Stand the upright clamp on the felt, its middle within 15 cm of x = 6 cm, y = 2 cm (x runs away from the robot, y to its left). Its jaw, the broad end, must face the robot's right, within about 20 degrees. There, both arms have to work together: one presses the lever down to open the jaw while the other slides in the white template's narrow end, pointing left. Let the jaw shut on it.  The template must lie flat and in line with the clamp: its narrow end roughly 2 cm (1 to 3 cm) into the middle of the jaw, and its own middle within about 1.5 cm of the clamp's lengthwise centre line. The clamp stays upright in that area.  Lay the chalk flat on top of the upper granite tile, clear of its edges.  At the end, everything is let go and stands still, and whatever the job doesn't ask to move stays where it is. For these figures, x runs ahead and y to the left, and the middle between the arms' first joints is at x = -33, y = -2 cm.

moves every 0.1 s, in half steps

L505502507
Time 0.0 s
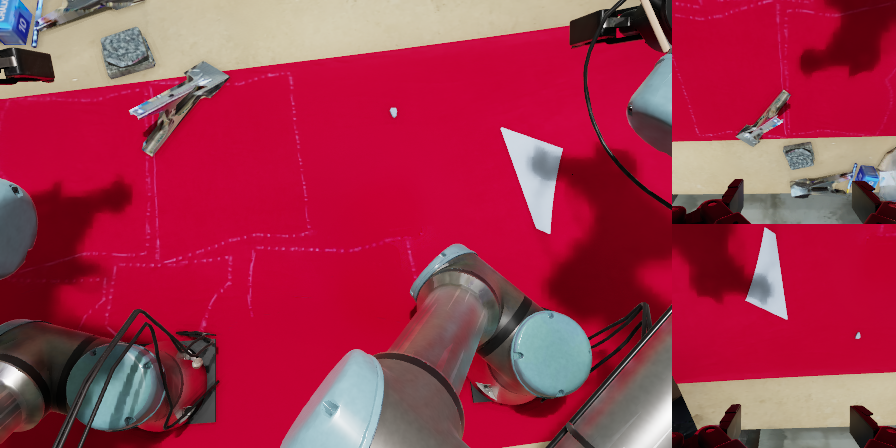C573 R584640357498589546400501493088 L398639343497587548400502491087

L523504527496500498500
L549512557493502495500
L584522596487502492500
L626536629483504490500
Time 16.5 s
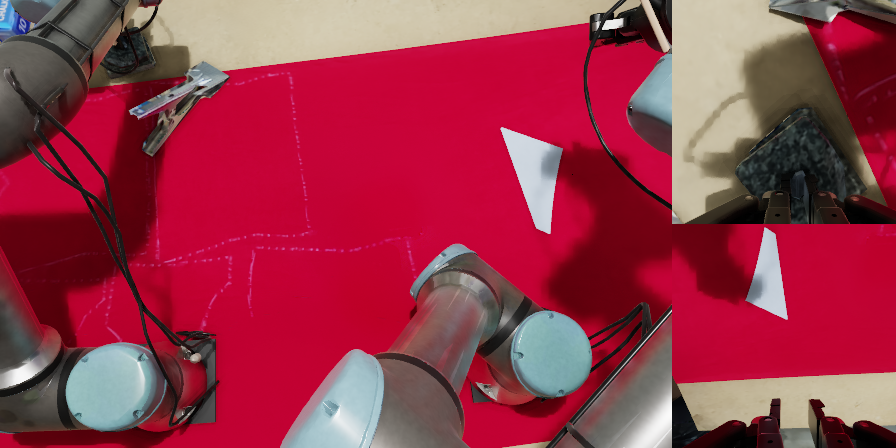C573 R584640357498589546400501493026 L382732425500600499472499404014

L506502499
L504502499
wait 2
L500500500
hold
L500498500
L500496500
L500494498
L500492498
L500490498
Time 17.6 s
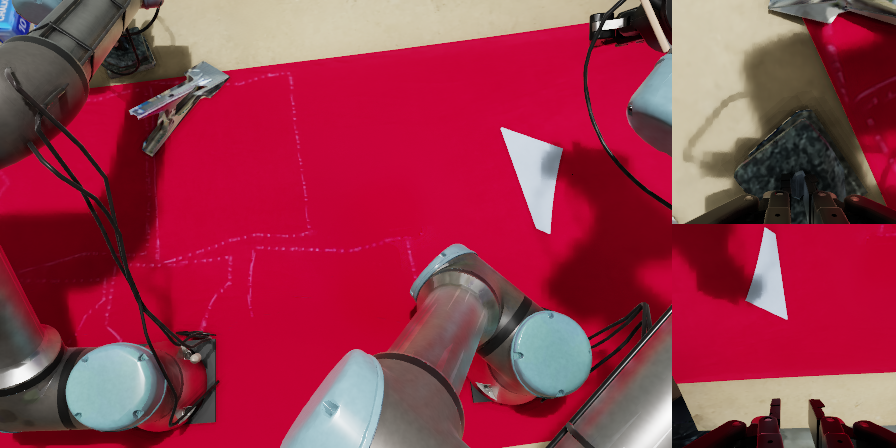C573 R584640357498589546400501493026 L382732424500600499472499404014

L500490498
L500490500
L500490500500500500540
L500488502500500500540
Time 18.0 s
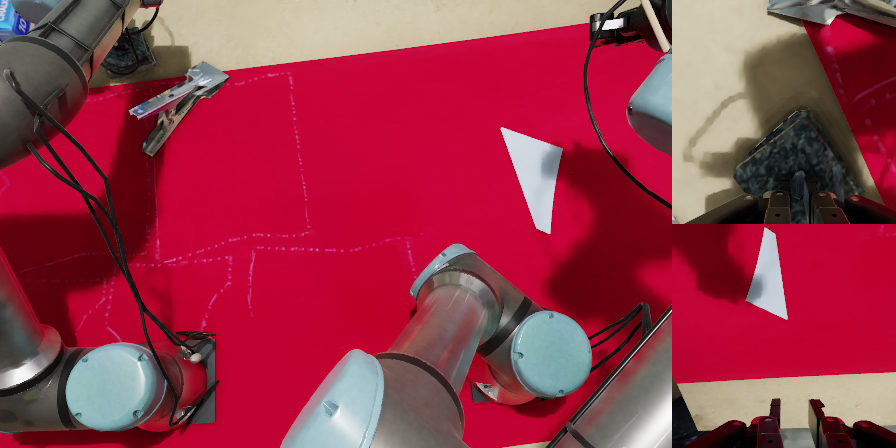C573 R584640357498589546400501493026 L382732424500600499472499404014

L500452502500500500540
L500416502502500500540
L500420502502500500538
L500436502502500500523
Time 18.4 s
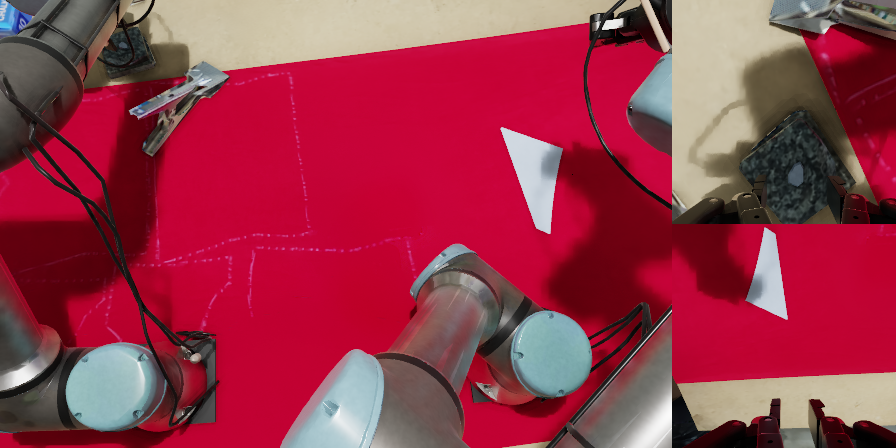C573 R584640357498589546400501493026 L382725424500600499472499404053

L500460502500500500508
L500478502500500500507
L500486502
L500492502
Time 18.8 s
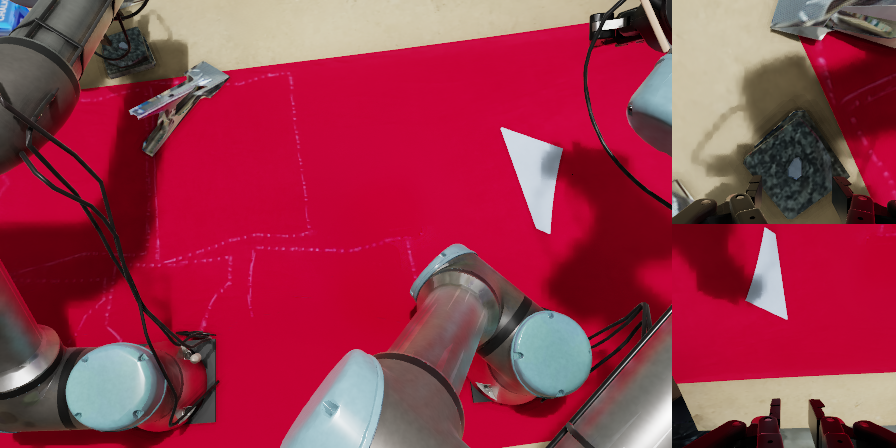C573 R584640357498589546400501493026 L382721424500600499472499404060

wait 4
L500504500
hold
L500504500
L500504498
L500504498
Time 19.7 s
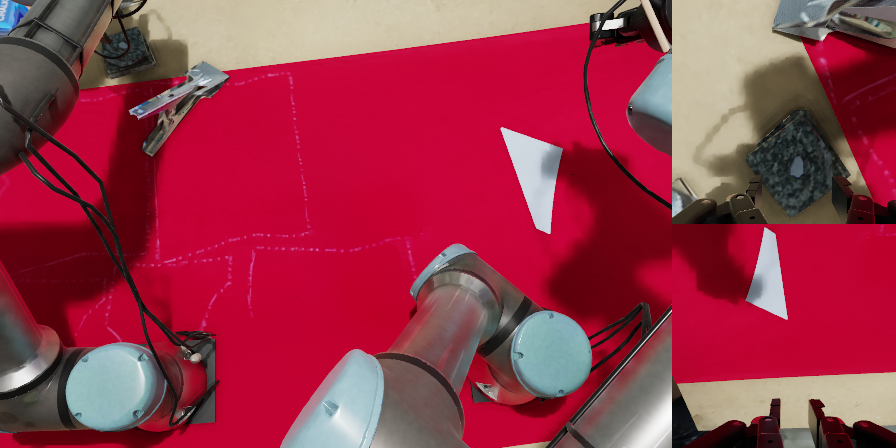C573 R584640357498589546400501493026 L382721424500600499472499404060

L500504498
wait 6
L502498498
L506496497500494500500
L515494494498488502500
L526488489496478501500
L535482482496470503500
